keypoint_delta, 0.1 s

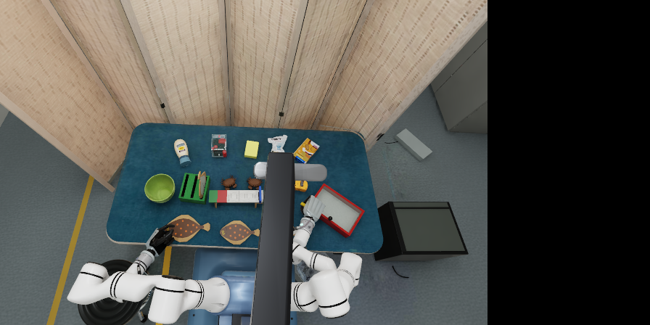R 317 1237 394, -42 75 51, 61 -18 77, 15, tips -30 85 133, -34 115 131, -30 80 72, -46 84 67, -64 89 60. L -295 1159 257, 59 -50 63, -10 73 67, 22, tips 34 81 133, 39 120 131, 32 81 71, 49 85 65, 65 90 57. Camera 1297, 1 89 45, 100 -2 0

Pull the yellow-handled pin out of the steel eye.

R496500504510498512492503488t500500500m500500500 L500500500500504504501496497t500500500i500500500
